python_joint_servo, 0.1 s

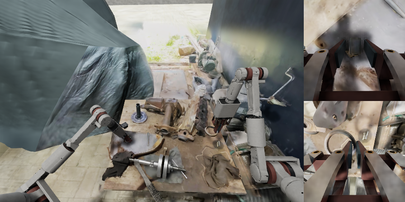R joints 145 -85 -91 -81 6 135 -1, 575 -320 141, 0 0 -100, 3 -100 0, 7. L joints -113 -85 132 -101 -21 93 2, 612 152 25, 24 -26 -94, -75 -66 -1, 37. Torso joints 258. Base. Camera 111 -1 729, 76 1 -64, 0 -100 -2
right.servo_j([2.524, -1.481, -1.592, -1.412, 0.100, 2.365, -0.017])
right.gripper.move(0.007)
left.servo_j([-1.974, -1.488, 2.302, -1.758, -0.361, 1.630, 0.028])
left.gripper.move(0.037)
torso.move(0.258)
base.move(0.000, 0.000, 0.000)

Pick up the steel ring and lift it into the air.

right.servo_j([2.555, -1.541, -1.649, -1.384, 0.117, 2.366, -0.060])
right.gripper.move(0.000)
left.servo_j([-1.974, -1.487, 2.302, -1.758, -0.362, 1.630, 0.034])
left.gripper.move(0.042)
